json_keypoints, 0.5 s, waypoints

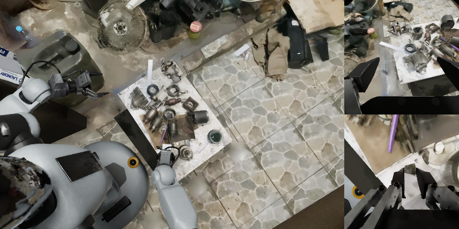R 340 -89 25, 29 30 -91, 72 -70 0, 21. L 298 325 257, 79 -23 -57, -29 -96 -1, 98. Camera 306 -146 1288, 14 15 -98, 79 -62 2
{"right": {"points": [305.3, -124.7, 134.1, 325.5, -74.4, 25.1, 355.3, -103.1, 25.1]}, "left": {"points": [203.4, 352.5, 326.0, 280.9, 268.6, 256.3, 314.7, 382.0, 257.9]}}

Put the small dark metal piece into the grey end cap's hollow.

{"right": {"points": [360.4, -57.0, 200.1, 382.1, -18.1, 87.7, 401.1, -40.4, 87.5]}}
